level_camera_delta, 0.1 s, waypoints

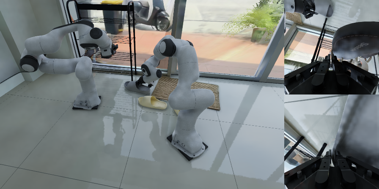R -43 832 1337, -55 60 57, -37 44 -82, 9. L -228 468 1219, 12 61 78, -98 18 1, 4. Camera 894, 0 59 81, 100 0 0

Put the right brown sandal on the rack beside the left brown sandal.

R501506500500500499515 L506503536499498502496
